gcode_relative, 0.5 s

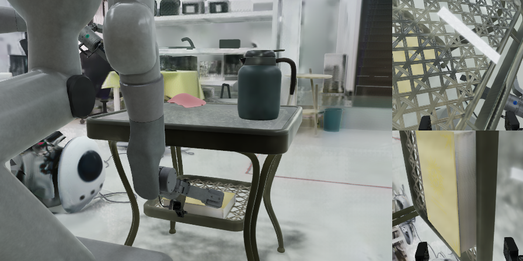R 236 -241 110, 86 2 -52, -52 1 -86, 70. L 340 3 483, 7 -76 -64, -72 -48 49, 70. Camera -695 -595 500, 93 32 -18, 33 -95 0

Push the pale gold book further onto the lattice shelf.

M2
